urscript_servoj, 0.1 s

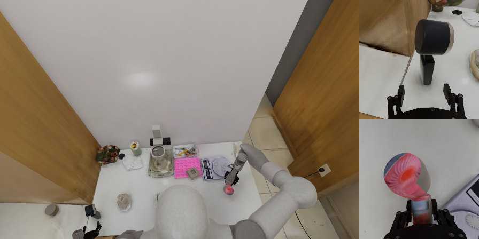R joints 95 58 -126 -81 17 -40 69, 340 -308 86, -33 25 -91, 60 80 0, 34. L joints 70 11 -45 -105 -42 -7 -27, 135 544 89, 86 24 -45, 27 -96 0, 70. Camera -52 4 1271, 62 -1 -78, -5 -100 -3
servoj([1.6661, 1.0065, -2.2051, -1.4097, 0.3032, -0.6912, 1.2120]) # right
rq_move(132) # right
servoj([1.2192, 0.1942, -0.7867, -1.8384, -0.7328, -0.1190, -0.4754]) # left
rq_move(3) # left

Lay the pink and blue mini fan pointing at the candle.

servoj([1.7343, 0.9178, -2.2064, -1.4471, 0.4361, -0.4716, 1.2165]) # right
rq_move(207) # right
rq_move(0) # left
